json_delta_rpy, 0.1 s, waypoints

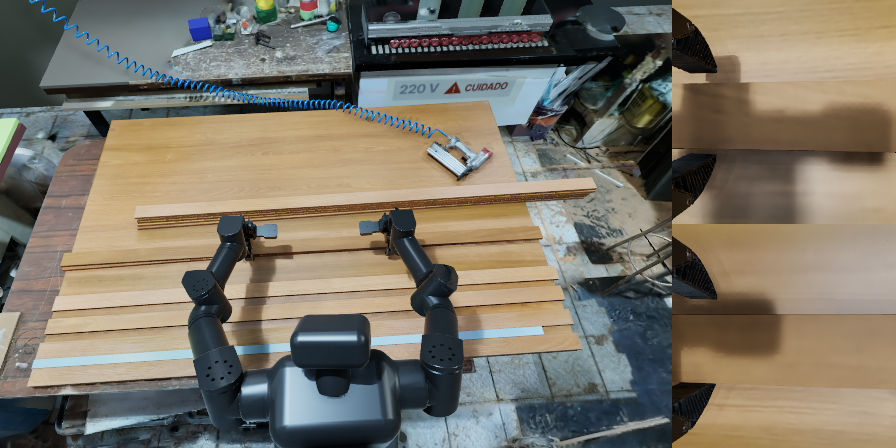R 600 -246 11, 13 1 -99, 99 0 13, 73. L 608 301 22, 15 0 -99, -99 0 -15, 73. Camera -108 -2 1424, 50 -3 -87, -6 -100 0

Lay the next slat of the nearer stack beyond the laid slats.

{"right": {"position": {"x": 5.5, "y": -3.0, "z": 13.5}, "rotation": {"roll": -0.6, "pitch": 1.0, "yaw": 0.1}, "grip": 0.74}, "left": {"position": {"x": -1.7, "y": 0.0, "z": 6.6}, "rotation": {"roll": 0.0, "pitch": 1.9, "yaw": 0.2}, "grip": 0.74}}
